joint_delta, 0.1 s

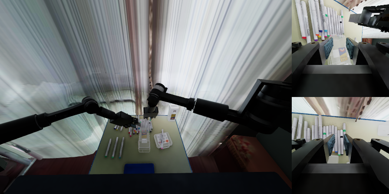R joints -9 96 -52 62 71 58, 601 -23 115, 40 3 -91, 7 -100 -1, 23. L joints 12 45 -95 87 -47 131, 515 69 142, 25 -55 -80, -1 -83 56, 34. Torso joints 243. Base. Camera 108 1 739, 78 0 -63, -1 -100 -1

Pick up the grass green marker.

R464536557473475492499 L500500500500500500502 B500500501
